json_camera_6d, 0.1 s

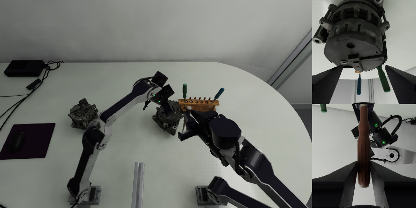R 114 31 580, -40 -52 76, -91 34 -25, 18. L 71 3 848, 53 28 80, -39 -76 52, 88. Camera 888, 0 -57 -82
{"right": {"position": [0.114, 0.031, 0.580], "rotation": [0.128, 0.788, 0.603, -0.908, 0.338, -0.249], "gripper": 0.018}, "left": {"position": [0.071, 0.003, 0.848], "rotation": [-0.755, 0.585, 0.297, -0.388, -0.763, 0.518], "gripper": 0.088}}

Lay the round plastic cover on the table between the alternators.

{"right": {"position": [0.114, 0.031, 0.580], "rotation": [0.128, 0.787, 0.603, -0.907, 0.339, -0.249], "gripper": 0.000}, "left": {"position": [0.070, 0.008, 0.855], "rotation": [-0.756, 0.585, 0.293, -0.388, -0.762, 0.519], "gripper": 0.083}}
